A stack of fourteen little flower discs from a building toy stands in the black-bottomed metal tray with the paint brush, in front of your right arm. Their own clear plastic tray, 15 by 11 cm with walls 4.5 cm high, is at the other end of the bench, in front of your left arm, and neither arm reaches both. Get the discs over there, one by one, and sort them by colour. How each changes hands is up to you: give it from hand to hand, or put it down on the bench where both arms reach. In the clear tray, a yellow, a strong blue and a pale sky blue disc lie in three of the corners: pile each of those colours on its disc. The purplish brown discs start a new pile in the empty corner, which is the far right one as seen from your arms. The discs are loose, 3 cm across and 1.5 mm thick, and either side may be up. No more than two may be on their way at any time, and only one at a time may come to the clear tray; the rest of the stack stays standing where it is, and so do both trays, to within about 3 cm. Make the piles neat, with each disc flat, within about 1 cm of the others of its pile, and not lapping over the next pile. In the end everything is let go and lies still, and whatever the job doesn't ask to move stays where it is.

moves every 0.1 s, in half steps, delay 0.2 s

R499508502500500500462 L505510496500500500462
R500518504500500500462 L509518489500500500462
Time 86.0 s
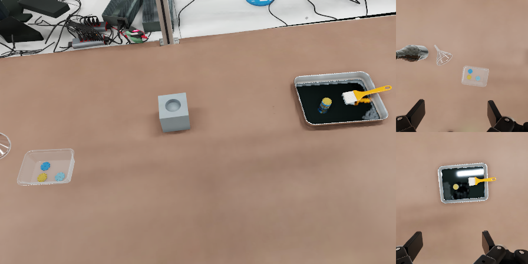C559 R602583380499600499600501500087e616529263 L348573356504600501599496516087e353531240

R495540511500498500464 L521542478500502500465
R494560517502498501475 L531560466502502501475
R490588527502496501486 L549586449503504502485
R487608532502494501500 L560606432503504502495
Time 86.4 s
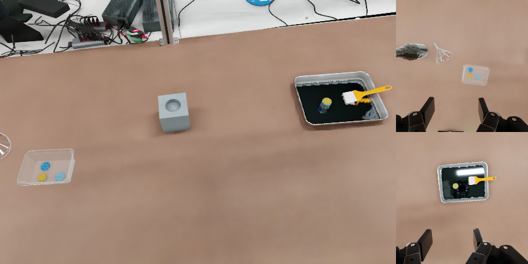C559 R602587381499600498600501500053e616529264 L350578354504600499599496516055e354530238

R485624535503492502500 L570624417504504505500
R484634537503492502500 L574636407505504503500
R482636536503492502500 L574642403505502503500
R482636536502492504500 L573644400505502503500
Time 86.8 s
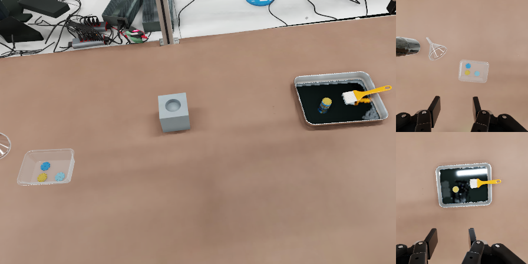C559 R600601385499600498600501501050e616530267 L357592348503600498599497512050e355529230

R482636536502492504500 L572644401505502503500
R483636534504492505500 L571642403508502503500
R484636532504492505500 L571642408508502503500
R483636530504492505500 L566642412506502502500
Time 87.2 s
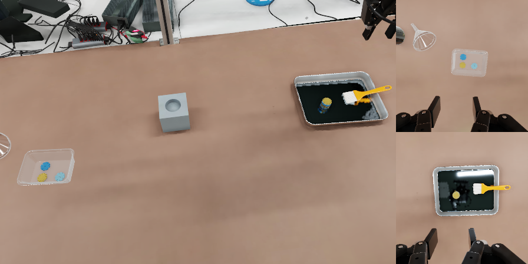C559 R598625391500600498600500505050e614532275 L369617334500600497600500508050e358528219

R483636527504492505500 L561646420506502502500
R484636525504492505500 L555650428506502502500
R486636522504492505500 L548656440506502502500
R487638520504492505500 L544660450506502502500
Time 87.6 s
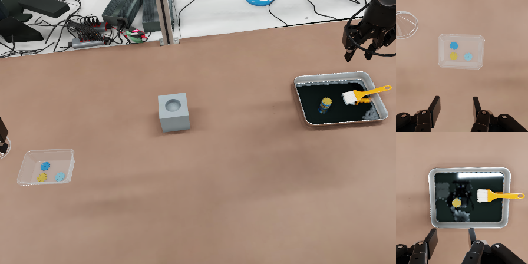C559 R597644394499600498600501507050e613535283 L378637323499600497600502506050e359528215

R491634518502492504500 L537662464
R492630516502492504500 L531662474502502501500
R493616515504494505500 L523648486
R491604513504496505500 L518636495
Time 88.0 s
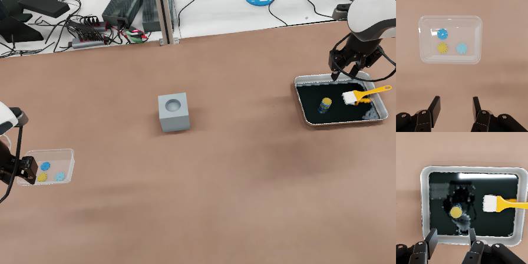C559 R596667395499600498599501511050e611541293 L384664314497600499600503504050e360529222

R494582510504498505500 L514610504
R494564510 L509592508
R496542510 L508564510
R496524510 L508542510
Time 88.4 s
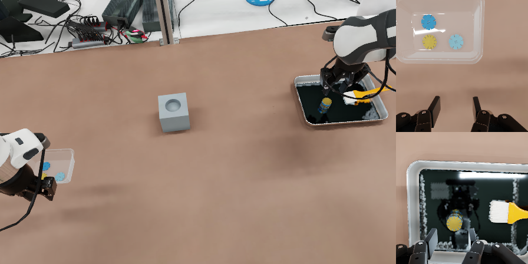C559 R596681396498600498599502511050e609546300 L385680312496600498600504502050e361530236

R496510510 L509520513
R496502510 L507506514
R496498510 L506498516
R496498510 L505496515
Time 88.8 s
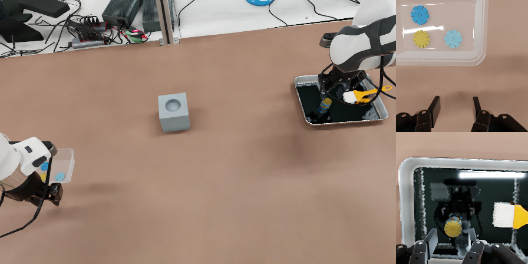C559 R596686396498600498599502511050e609548303 L385688312497600498600503503050e361532244

R497498508 L506498513
R500500504 L505498510
L503500507
hold
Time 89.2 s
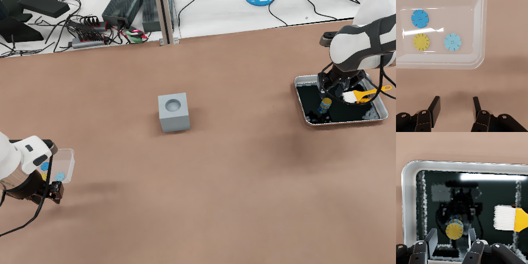C559 R595686397497600499599503512050e609548303 L385687313497600499600503503050e361532244

hold
hold
hold
hold
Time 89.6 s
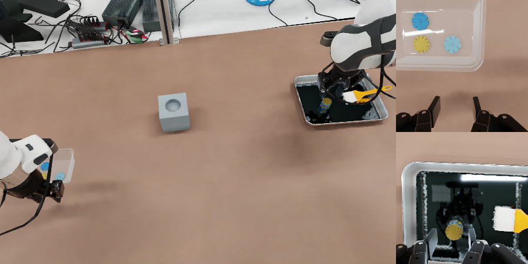C559 R595686397496600500599504512050e609548303 L386687314497600500600503503050e361532245

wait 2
R499506497 L501506498
R499512494 L501514498
R500524493 L501526498
R501536491 L501538498
R500540493 L498544499
R500542496 L497544501
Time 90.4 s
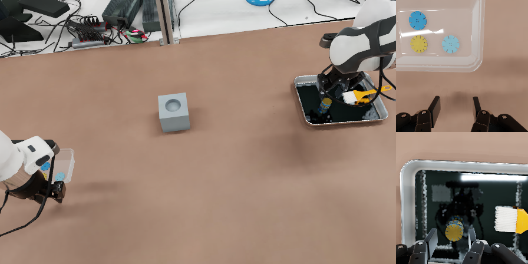C559 R595688397496600500599504512050e609549304 L386690314497600500600503503050e360533248

R498534499 L496540502
R500528500 L498534503
R499520502 L498524503
R499514502 L498518503
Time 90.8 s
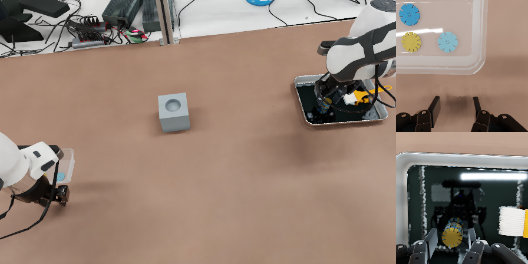C559 R595694396497600499599503512050e609551306 L386695313497600500600503503050e360535253

R498508503 L499510502
R500502504 L499504502
R500500504
R500498504
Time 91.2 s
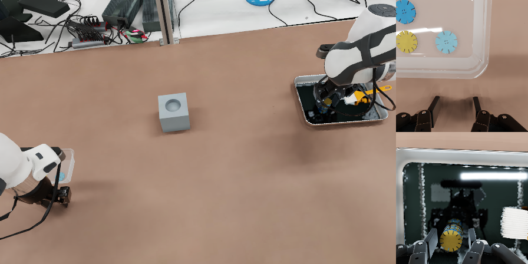C559 R595696395497600499599503512050e609552307 L386698313497600499600503503050e360537256

R500498504
R500498504
R500498504
hold
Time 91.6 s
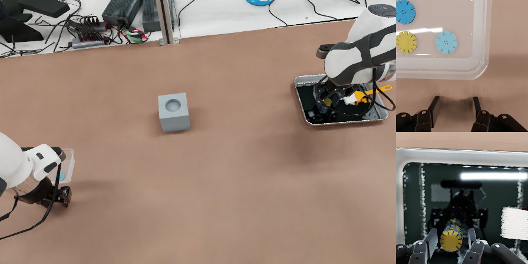C559 R595696396497600500599503512050e609553307 L386698314497600499600503503050e360537256

hold
hold
hold
hold
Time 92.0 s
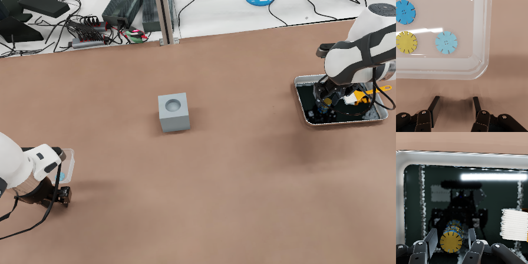C559 R595696396497600500599503512050e609553307 L386698314497600499600503503050e360537256

R500504500 L500502500
R500506500
R498506499 L500506500
R499506497 L500508500
R500506500 L501510498
R500506500 L501512498
R500504500 L501510498
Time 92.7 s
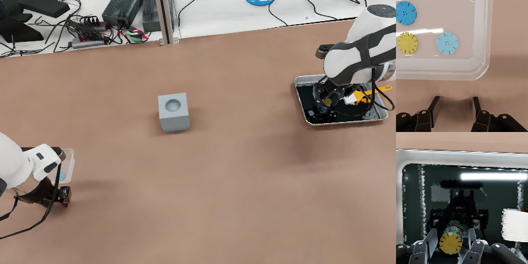C559 R595697396497600499599503512050e609553308 L386698314497600500600503503050e360537257

L501508498
L503506499
L503506499
L503506499
L503506499
L503506499
L503506499
L503506499
L503506499
L503506499
L503506499
L503506499
R500504500 L503506499
R500506500 L503506499
R500506500 L503506499
R500504500 L503506499
R500504500 L503506499
R500504500 L503506499
R500506500 L503506499
R500504500 L503506499
R500504500 L503506499
R500504500 L503506499
R500504500 L503506499
R500504500 L503506499
R500504500 L503506499
R500504500 L503506499
R500504500 L503506499
R500498500 L503500499
R500490500 L503492499
R500486500 L503488499
R500482500499500497500 L503484499
R500482500500500496500 L501484498500500496500
R501482498500500493500 L501484498500500493500
R501484498501500491500 L499486497500502493500
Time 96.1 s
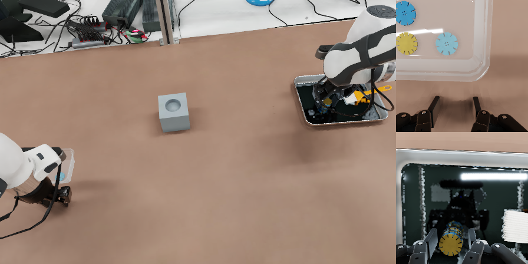C559 R595697396497600500599503512050e608553308 L386698314497600500600503504050e360537257

R503484499501500487500 L495488497499502490500
R504486500501500487500 L494490494501502491500
R507488500501502487500 L494494491501502491500
R507488500500502488500 L494494491500504496500
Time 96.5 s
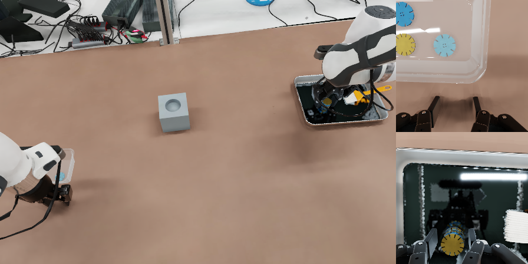C559 R594697396498600500599502513050e608553308 L387698315501600500600499505050e360537257

R509486501502502489500 L495494490
R509486501501502491500 L495492492
R509486501501502491500 L497490493
R509488501501504491500 L497490493
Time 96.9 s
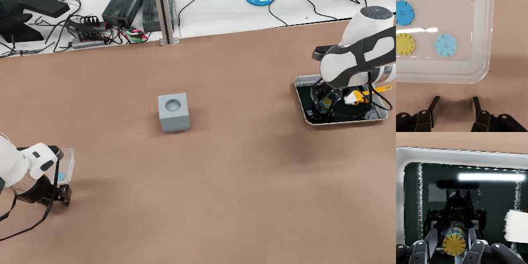C559 R594697396500600500599500514050e607554308 L386698315502600500600498505050e359537257

R507488500500504493500 L497490493
R506488499 L494490494
R506488499 L494490494
R504490498 L493490496
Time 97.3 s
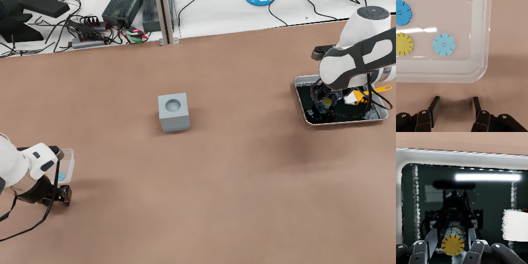C559 R595697396503600501599497512050e606553308 L387698314503600500600497504050e359537257

R502490497 L495490497
R499492494 L498492499
R498494492 L498496499
R499496494
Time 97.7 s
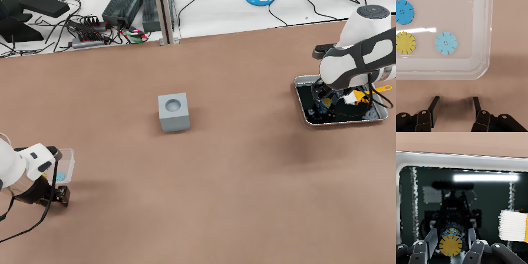C559 R595696397504600501599496512050e605553307 L386697314503600500600497503050e359536256

R498500496
hold
hold
hold
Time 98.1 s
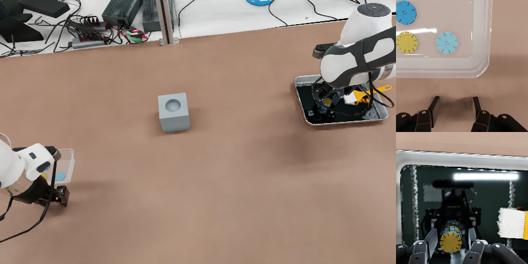C559 R595696396504600500599496512050e605553307 L386697314503600500600497503050e359536255

hold
R498504499 L502504501
R498506499 L502506501
R500508500 L502508501
R500510500 L502510501
R500512500 L502512501
R500514500 L502514501
R500516500 L502516501
R502518501 L502516504
R502516501 L502514504
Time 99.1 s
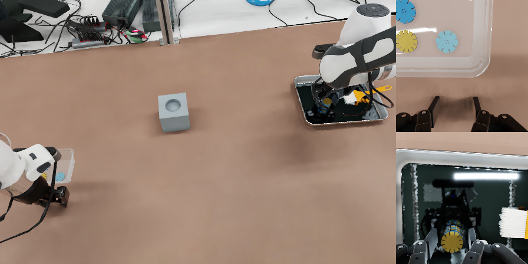C559 R595696396504600500599496512050e605553307 L386697313503600500600497503050e359536256

R501514503 L503512507
R502512504 L505510508
R501510506 L505510508
R501510506 L505508508
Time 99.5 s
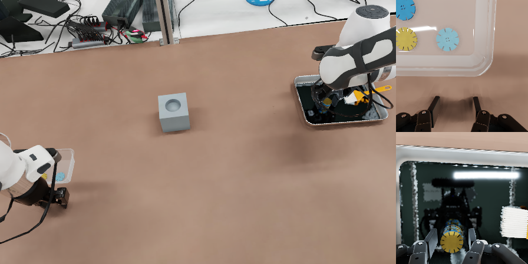C559 R595697395504600499599496512050e605553307 L386698313503600499600497503050e359537256

R501508506 L505508508
R500508507 L503506507
R500506507 L504506505
R500506507 L502506504
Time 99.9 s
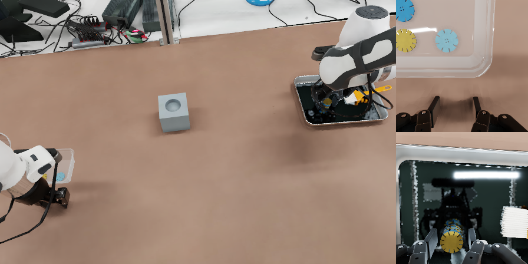C559 R595697395504600499599496512050e605553308 L386698313502600500600498503050e359537257

R501508506 L503506502
R500506504 L502506501
R501506503 L502506501
R501506503 L502506501
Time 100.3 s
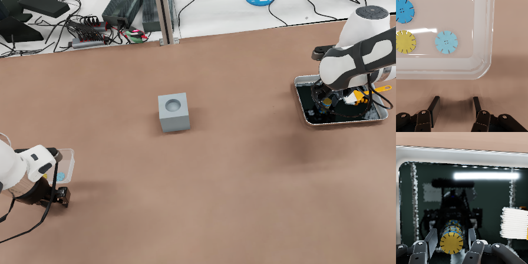C559 R595697396504600500599496512050e605553308 L386698314502600500600498503050e359537257

R500506500 L502506501
R500506500 L502506501
R500506500 L502506501
R500506500 L502506501
R500506500 L502506501
R500506500 L502506501
R500506500 L500506500
R500500500 L500498500
R500494500 L501490498
R500484500500500504500 L501476498
R500472500500500507500 L501464498
R500466500499498509500 L499456497498502503500
R498460499500498512500 L493450493498504506500
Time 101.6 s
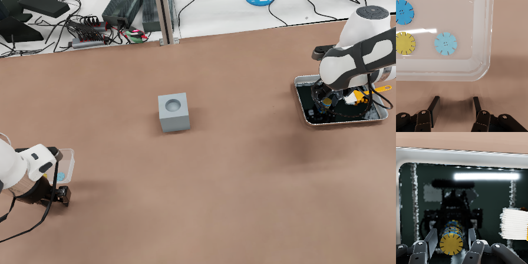C559 R595697396503600500599497511050e606553308 L387698314503600501600497504050e359537257

R495458497498498511500 L489450491497504508500
R493456493498496511500 L486454489498502506500
R492462490497496508500 L487462487
R491466487497496505500 L488468485
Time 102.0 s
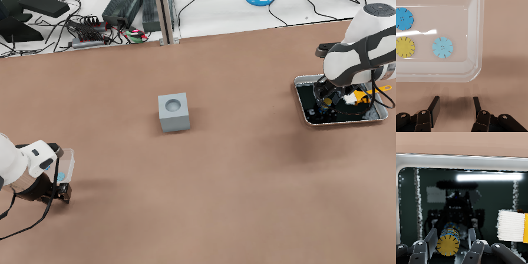C559 R596696398500600501599500511050e608553308 L388695315502600501600498503050e359536254

R491470485497496505500 L487474482
R491472485495496504500 L489478481
R491472485495496504500 L489478481495502504500
R494472484495496504500 L489478481495502504500
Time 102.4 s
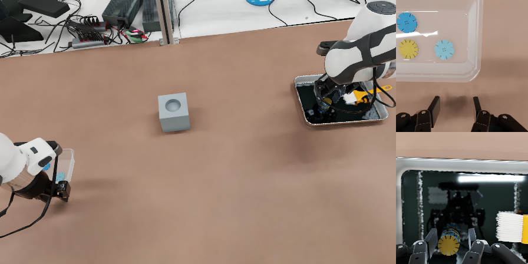C559 R596695398499600501599501511050e609552307 L388693316502600502600498504050e360535252

R495474485 L490478486
R497478486 L489482491
R500488488 L492488495
R501498491 L495496497
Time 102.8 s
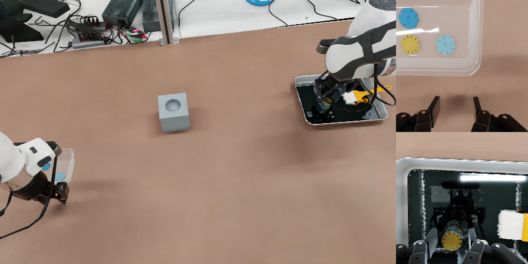C559 R595692397497600500599503512050e609551306 L387692314500600499600500503050e360534250

R502504494
R502506497 L502504501
R500504500 L503504502
L503504502
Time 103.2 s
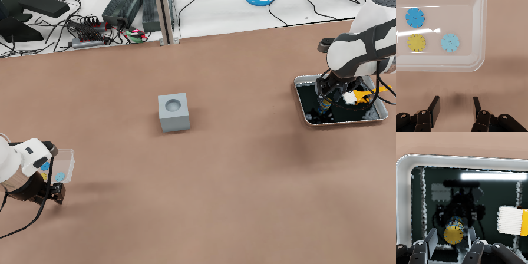C559 R595691396497600499599503513050e609550305 L386690313500600500600500503050e360533248

R500502504 L503504502
R500502504 L502504504
R500502504 L502504504
R500502504 L502504504
R500502504 L502504504
R500502504 L502504504
R500502504 L502502504
R500502504 L502502504
R500502504 L502502504
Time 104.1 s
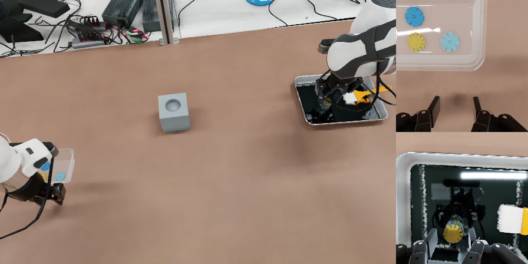C559 R595691395497600498599503513050e609550305 L386691313500600499600500503050e360533248

R500502504
R500502504
R500502504
R500502504
